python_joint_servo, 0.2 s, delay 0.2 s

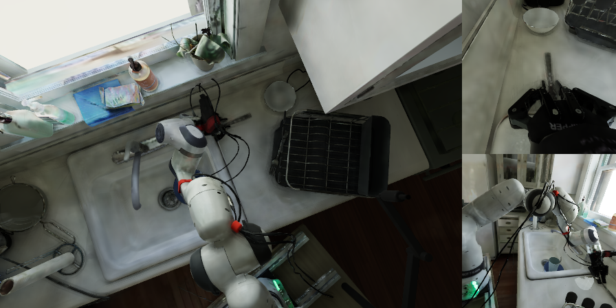R joints -13 53 -4 -77 -47 118 -60, 651 -345 15, -21 -66 -72, -96 29 1, 31. Camera 438 -192 1151, 9 -8 -99, -64 -77 0
arm.servo_j([-0.223, 0.930, -0.075, -1.337, -0.813, 2.062, -1.050])
arm.gripper.move(0.031)

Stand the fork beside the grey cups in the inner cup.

arm.servo_j([-0.212, 0.937, -0.087, -1.332, -0.830, 2.061, -1.032])
arm.gripper.move(0.000)
